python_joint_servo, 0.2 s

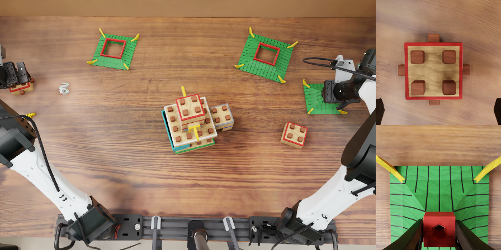R joints -25 113 77 -32 -9 -25, 411 -420 52, 40 -1 -92, 0 -100 2, 24. L joints 40 138 122 -55 8 19, 432 588 72, 35 11 -93, 34 -94 2, 94. Camera -7 14 837, 36 2 -93, 2 -100 -1
right.servo_j([-0.444, 1.973, 1.339, -0.559, -0.160, -0.437])
right.gripper.move(0.024)
left.servo_j([0.691, 2.415, 2.133, -0.951, 0.135, 0.339])
left.gripper.move(0.094)

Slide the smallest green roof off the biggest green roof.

right.servo_j([-0.447, 2.015, 1.306, -0.515, -0.164, -0.439])
right.gripper.move(0.000)
left.gripper.move(0.095)
